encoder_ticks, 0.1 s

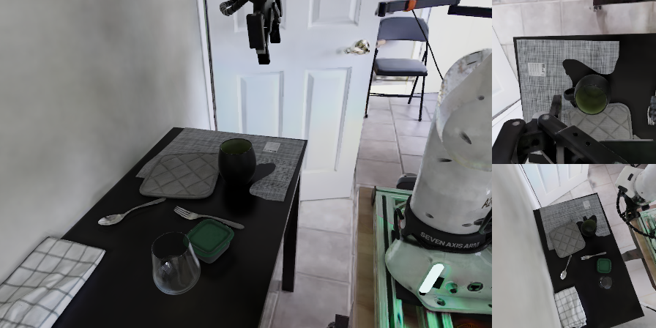R joints -11 -33 -7 -140 -18 108 -10, 343 -182 368, -6 -22 -97, 2 97 -23, 83. Camera 178 498 551, 27 -79 -54, -95 -29 -4
1923,1675,1966,450,1842,3273,1931,83

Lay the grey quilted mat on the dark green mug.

1921,1694,1942,450,1861,3298,1922,78
